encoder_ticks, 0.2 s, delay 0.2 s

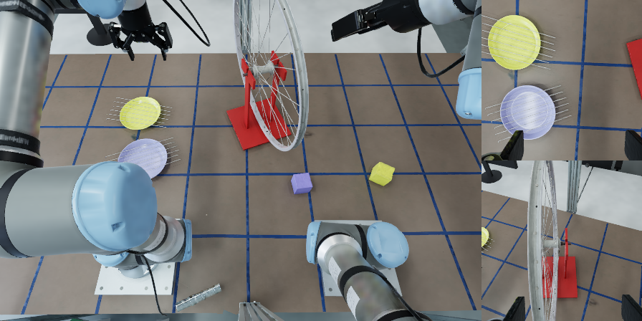R joints 86 -126 89 -93 -74 -19, 329 -188 627, 60 22 -77, 35 -94 1, 88. L joints -85 -85 -81 -101 92 1, 474 289 435, 2 4 -100, 4 -100 -4, 87. Camera -114 24 942, 46 0 -89, 0 -100 0
3029,616,3056,991,1205,1831,88,1084,1082,1121,894,3099,2059,87

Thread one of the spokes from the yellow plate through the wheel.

3165,613,3260,704,1121,1941,88,1084,1082,1121,894,3099,2059,88
